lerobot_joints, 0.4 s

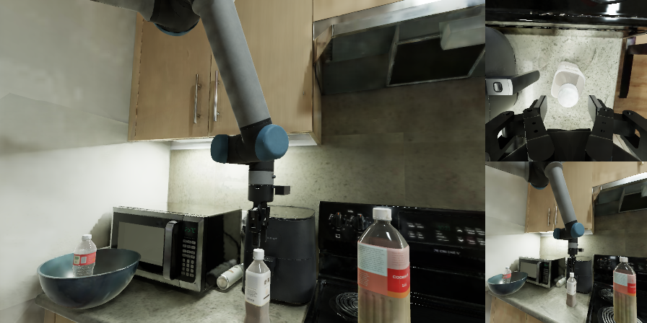R joints -215 -9 74 -155 -90 55, 637 -285 248, 0 0 -100, -100 0 0, 51. Camera -27 -488 412, 93 37 8, 36 -93 3
{"j1.pos": -215.1, "j2.pos": -9.5, "j3.pos": 74.2, "j4.pos": -154.6, "j5.pos": -89.8, "j6.pos": 55.0, "grip.pos": 60}

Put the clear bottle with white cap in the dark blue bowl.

{"j1.pos": -215.3, "j2.pos": -4.7, "j3.pos": 70.2, "j4.pos": -155.2, "j5.pos": -89.9, "j6.pos": 54.8, "grip.pos": 60}
